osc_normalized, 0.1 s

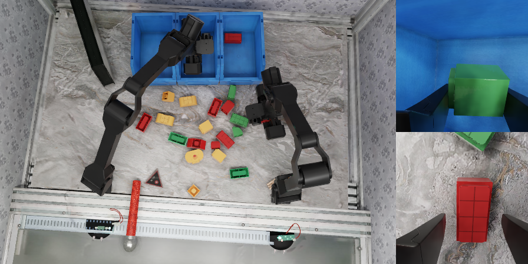R 263 -247 42, 0 0 -100, 97 23 0, 49. L 505 8 59, 47 -28 -84, -88 -9 -46, 39. Camera -53 -26 1223, 20 1 -98, 6 -100 0

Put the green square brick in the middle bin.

[-0.002, 0.001, -0.020, 0.000, 0.000, 0.000, -0.10, 0.013, 0.003, -0.014, -0.001, 0.001, 0.005, 1.00]
